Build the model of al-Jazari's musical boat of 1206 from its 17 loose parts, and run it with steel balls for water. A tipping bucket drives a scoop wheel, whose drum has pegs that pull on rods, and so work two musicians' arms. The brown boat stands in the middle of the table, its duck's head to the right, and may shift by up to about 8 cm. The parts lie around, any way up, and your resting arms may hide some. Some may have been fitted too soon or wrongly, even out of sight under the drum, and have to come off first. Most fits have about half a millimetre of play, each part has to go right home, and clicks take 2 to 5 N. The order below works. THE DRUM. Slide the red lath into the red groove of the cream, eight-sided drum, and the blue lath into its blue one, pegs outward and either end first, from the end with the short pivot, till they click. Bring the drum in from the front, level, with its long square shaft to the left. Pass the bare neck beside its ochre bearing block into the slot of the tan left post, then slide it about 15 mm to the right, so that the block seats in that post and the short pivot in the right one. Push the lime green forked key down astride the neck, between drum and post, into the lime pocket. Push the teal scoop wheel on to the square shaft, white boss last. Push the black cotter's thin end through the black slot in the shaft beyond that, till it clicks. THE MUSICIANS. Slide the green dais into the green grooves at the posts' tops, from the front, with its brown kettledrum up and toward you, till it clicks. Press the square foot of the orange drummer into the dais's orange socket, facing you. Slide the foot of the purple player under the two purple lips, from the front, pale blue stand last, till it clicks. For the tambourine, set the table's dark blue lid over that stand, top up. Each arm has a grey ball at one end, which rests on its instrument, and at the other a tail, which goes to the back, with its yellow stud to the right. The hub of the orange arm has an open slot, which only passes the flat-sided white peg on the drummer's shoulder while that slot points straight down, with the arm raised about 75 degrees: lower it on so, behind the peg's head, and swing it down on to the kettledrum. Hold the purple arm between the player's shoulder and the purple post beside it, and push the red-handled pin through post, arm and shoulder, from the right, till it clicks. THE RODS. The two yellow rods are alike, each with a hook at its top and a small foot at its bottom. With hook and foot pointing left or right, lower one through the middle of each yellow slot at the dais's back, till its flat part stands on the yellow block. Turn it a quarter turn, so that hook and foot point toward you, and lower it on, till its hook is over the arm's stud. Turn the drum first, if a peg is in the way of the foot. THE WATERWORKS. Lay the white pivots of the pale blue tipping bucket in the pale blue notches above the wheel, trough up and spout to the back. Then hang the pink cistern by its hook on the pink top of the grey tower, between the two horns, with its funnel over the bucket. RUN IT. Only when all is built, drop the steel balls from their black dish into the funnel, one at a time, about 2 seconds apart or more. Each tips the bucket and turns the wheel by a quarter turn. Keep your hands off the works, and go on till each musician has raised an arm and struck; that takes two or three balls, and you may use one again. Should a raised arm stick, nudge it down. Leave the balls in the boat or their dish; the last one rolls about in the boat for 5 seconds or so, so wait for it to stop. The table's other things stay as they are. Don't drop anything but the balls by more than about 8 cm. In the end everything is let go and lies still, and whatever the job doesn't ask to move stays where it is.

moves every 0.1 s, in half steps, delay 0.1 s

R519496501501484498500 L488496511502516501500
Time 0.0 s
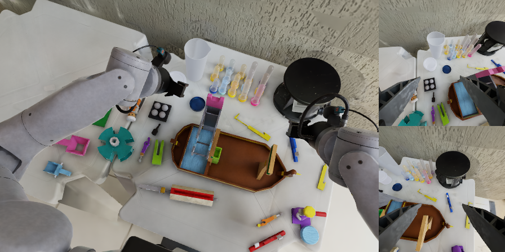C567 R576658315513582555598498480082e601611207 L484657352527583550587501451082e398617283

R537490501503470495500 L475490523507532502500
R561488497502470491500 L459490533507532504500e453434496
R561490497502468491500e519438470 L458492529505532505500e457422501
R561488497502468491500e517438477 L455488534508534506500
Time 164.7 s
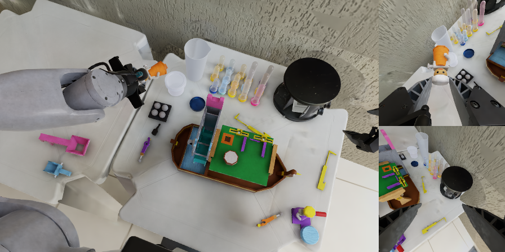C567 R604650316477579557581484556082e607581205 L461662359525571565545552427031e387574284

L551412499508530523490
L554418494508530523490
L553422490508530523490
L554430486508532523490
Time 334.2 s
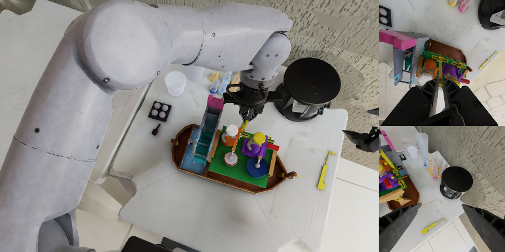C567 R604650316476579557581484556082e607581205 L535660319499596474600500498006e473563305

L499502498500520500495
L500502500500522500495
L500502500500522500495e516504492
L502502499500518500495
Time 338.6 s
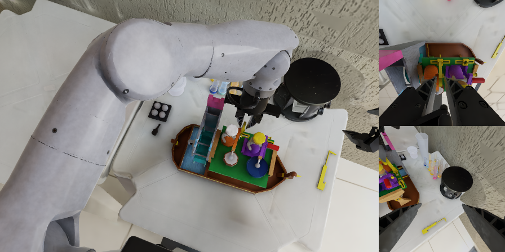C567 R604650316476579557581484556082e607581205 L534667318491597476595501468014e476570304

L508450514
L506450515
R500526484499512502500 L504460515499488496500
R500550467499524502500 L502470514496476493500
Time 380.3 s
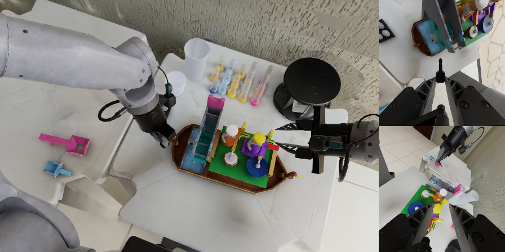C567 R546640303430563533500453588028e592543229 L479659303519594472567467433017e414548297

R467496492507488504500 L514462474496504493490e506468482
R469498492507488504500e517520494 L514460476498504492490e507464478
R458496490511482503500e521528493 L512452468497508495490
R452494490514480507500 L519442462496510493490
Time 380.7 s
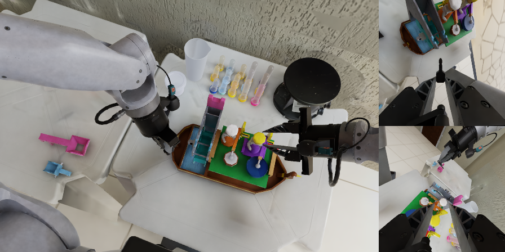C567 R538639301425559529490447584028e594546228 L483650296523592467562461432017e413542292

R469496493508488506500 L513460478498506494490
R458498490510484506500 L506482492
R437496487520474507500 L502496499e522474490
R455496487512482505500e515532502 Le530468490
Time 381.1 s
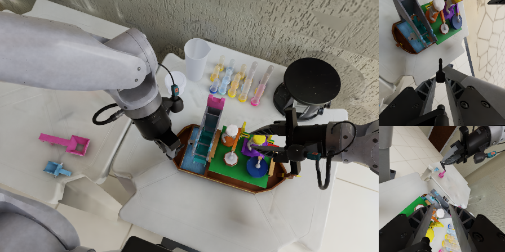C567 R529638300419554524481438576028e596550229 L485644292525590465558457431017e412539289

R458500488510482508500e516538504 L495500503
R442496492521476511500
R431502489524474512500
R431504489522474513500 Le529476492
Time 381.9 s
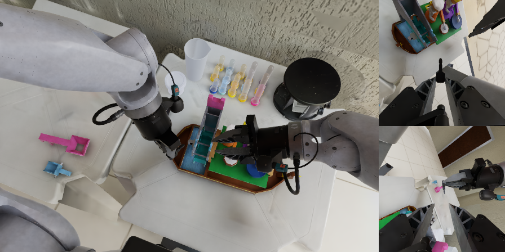C567 R509638296409539511470418549028e598563236 L485643292524591465559458431017e418533287

R476508496505490505500 Le530476490
R479508499505494505500 Le534474489
R479508499507492504500 L497500503
R481508499507492504500
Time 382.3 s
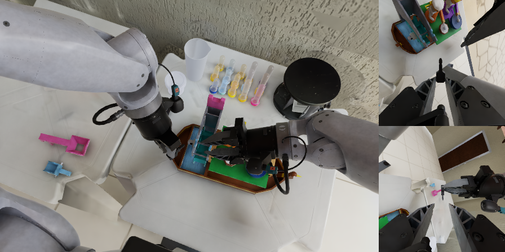C567 R504639296407535507470413540028e598569240 L485644292524591465559458431017e422531286

R484506500505494503500
R485506500503496503500 Le529482491
R488506501505496503500 Le530480490
R490506501504496501500 L496502501
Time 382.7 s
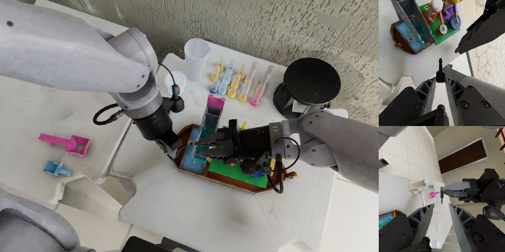C567 R500639295405532504471411535028e597571242 L485643292525590465559457431017e424529286

R490506501504496501500
R490506501505496503500
R494504500 Le521488494
R496504499 Le519488495
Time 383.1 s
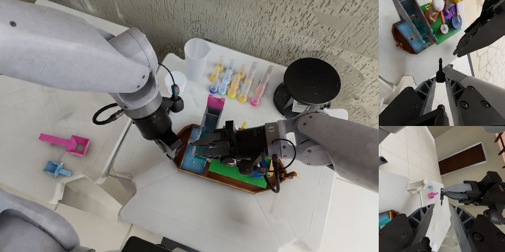C567 R499640295405531503472409531028e597573243 L485643292524591465559458431017e425528285

hold
hold
hold
hold
hold
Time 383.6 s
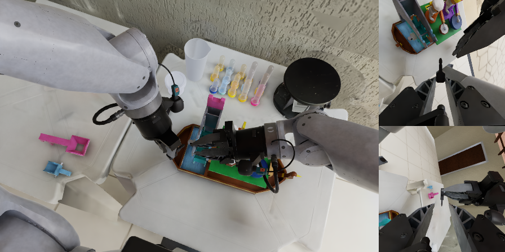C567 R498640295405531503472409531028e597574243 L485643292524591465559458431017e427527284

hold
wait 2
R484504502498500501500
R469508502496502501500
R467510498
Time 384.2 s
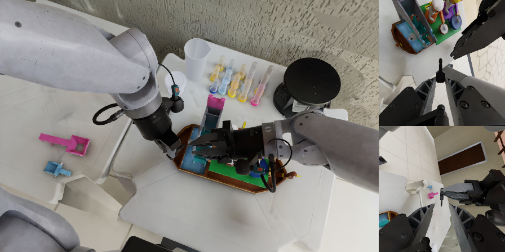C567 R496641296405530504472409532028e596574245 L485643292524591465559458431017e427527284

R480506495
R483504496
R483504498
R483504496
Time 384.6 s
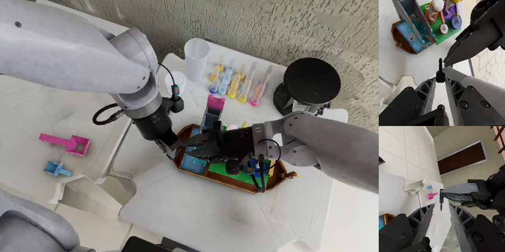C567 R493642296405530504473410533028e594575247 L485643292524591465559458431017e427527284

R489502497
R491502496
R489504497
R487504497
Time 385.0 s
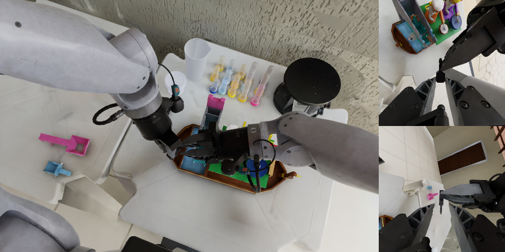C567 R490643296405530504472410533028e593575249 L485643292524591465559458431017e427527284

R487502497
R489502497
R493502498
R497500497498500501472
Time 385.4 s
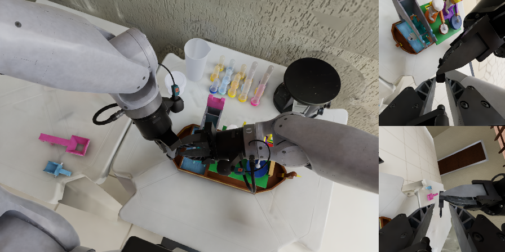C567 R488643296405530503472410533028e592576250 L485643292524591465559458431017e427527284

R497500497498500501472
R499500496498500501486
R498498499500500500493
R498498499500500500493
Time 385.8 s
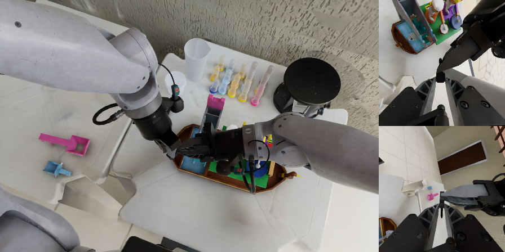C567 R488644296405531503472410533008e592576250 L485643292524591465559458431017e427527284

R499498498499500502493
hold
hold
hold
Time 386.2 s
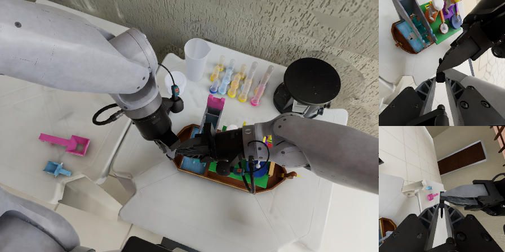C567 R488644296405530503473410534008e592576250 L485643292524591465559458431017e427527284

hold
L500500500500500500518
L500498500500500500518
L494482508500500500514
R502504499 L489466513
R502504499 L490458519e499480471
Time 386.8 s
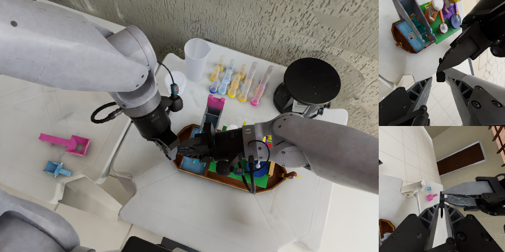C567 R488643296404529503474410534008e592576250 L484641292524591465558458431033e426526283

R502504501 L490456519e505478470
R502506501503498497493 L488466518498496492500
R505508503507496496493 L493476512494494483500
R503504503505498497493 L495486505486488477494e459518502
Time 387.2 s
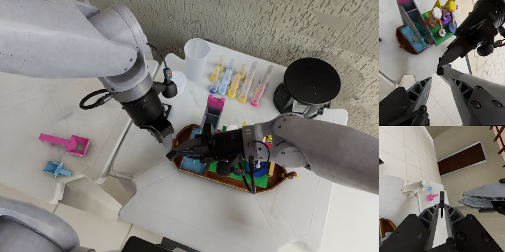C567 R488644296405530503472410532008e592576250 L482634295528589464557454432033e423525279

L499490504482486472494e460522506
L493496504482484472500
L492500502482484470500
L490502503480484470500
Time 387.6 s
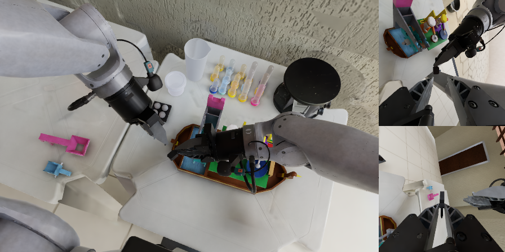C567 R488644296405531503471409531008e592576250 L482632296546578458553438442028e415529280

L488504503478482473500e458542513
L484508502478482473500e462544514
L480510501477482475500
L480514503475482475500
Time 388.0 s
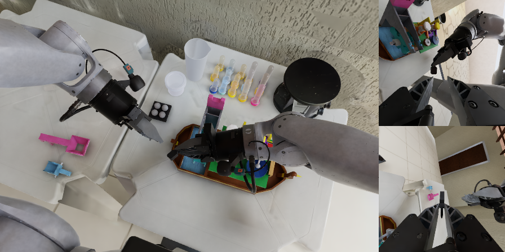C567 R488644296405531503471409531008e592576250 L479632296568558455542419460028e404539282

L478516504475482475500
L478520502475480475500
L477522500476480477500
L477524498476482477500
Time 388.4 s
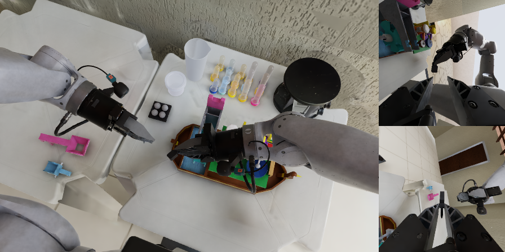C567 R488644296405531503471409531008e592576250 L476634297582536456530407479028e396551284

L479524497476482477500
L484526496474480478500
L488526495476480477500
L494526491476480477500e460588475
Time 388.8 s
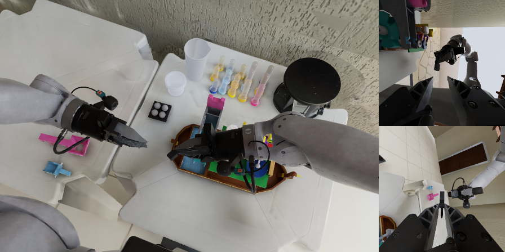C567 R488644296405531503471409531008e592576250 L472638296592515463515401499028e390565284

L499526490476480477500e466586474
L505522488475478475500
L509522485476480477500
L504520484483490490500
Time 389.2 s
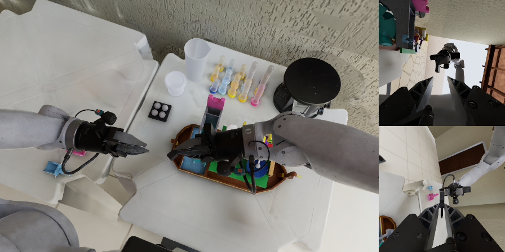C567 R488644296405531503471409531008e592576250 L473642295597493477496401516028e386579282

L508516483487494491500e507526511
L513506493488490487500e509530510
L510510489487490489500
L508510490490492492500
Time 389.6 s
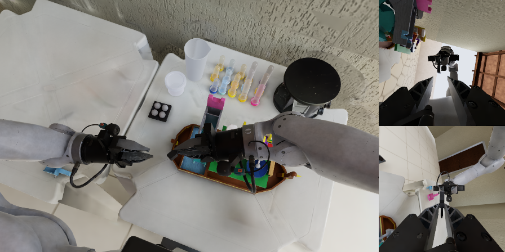C567 R488644296405531503471409531008e592576250 L474644293597482485486404524028e389585286

L508506492491492490500
L509502494490492486500
L511504493488492487500e503534497
L511504493489492488500e497536490
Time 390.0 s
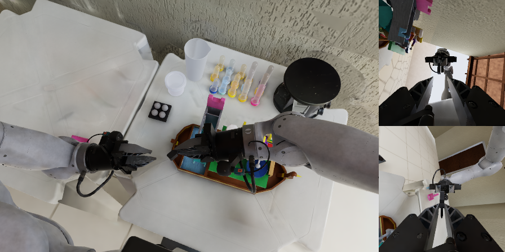C567 R488644296405531503471409531008e592576250 L476644292596474492477407528028e392588290

Re495492505 L501504496494494493500
Re495492505 L499504496
hold
hold
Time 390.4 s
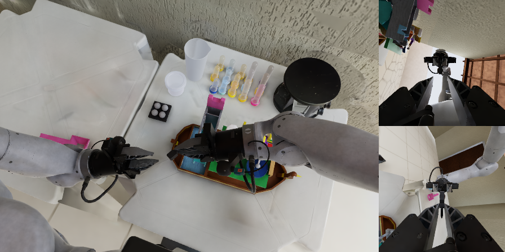C567 R488644296405531503471409531008e592575251 L477645291595469497472409532028e392593289

hold
L511496501
L523492500499500498500
L531490498499500496500
L530490496499500496500e498514494
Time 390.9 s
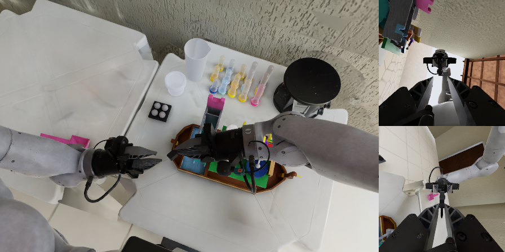C567 R488644296405531503471409531008e592575251 L480644292595468497471410532028e392593289

L517494495e490512486
L510494499
L514496498
L516494500
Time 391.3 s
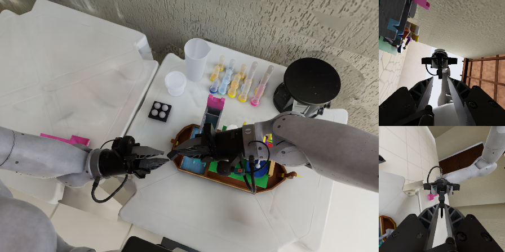C567 R488644296405531503471409531008e592575251 L484643291594467497470410532028e391595288

L510496499e493506489
L508496500e490508486
L506496498
L510494497
